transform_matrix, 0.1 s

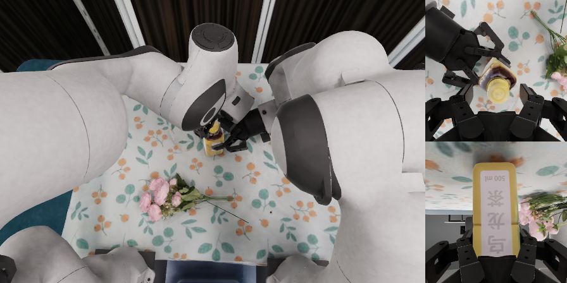R 396 7 96, -27 90 -34, -96 -29 0, 52. L 396 9 195, -1 0 -100, -82 57 0, 66. Camera 89 -7 859, 36 2 -93, 5 -100 -1
right matrix: 0.100 -0.957 -0.271 0.396 -0.329 -0.289 0.899 0.007 -0.939 -0.001 -0.344 0.096; gripper: 0.052
left matrix: -0.572 -0.820 -0.005 0.396 -0.820 0.572 -0.002 0.009 0.004 0.003 -1.000 0.195; gripper: 0.066

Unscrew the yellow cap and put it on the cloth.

right matrix: 0.100 -0.957 -0.271 0.395 -0.329 -0.289 0.899 0.007 -0.939 -0.001 -0.344 0.096; gripper: 0.012
left matrix: -0.572 -0.820 -0.005 0.394 -0.820 0.572 -0.002 0.010 0.004 0.004 -1.000 0.197; gripper: 0.026
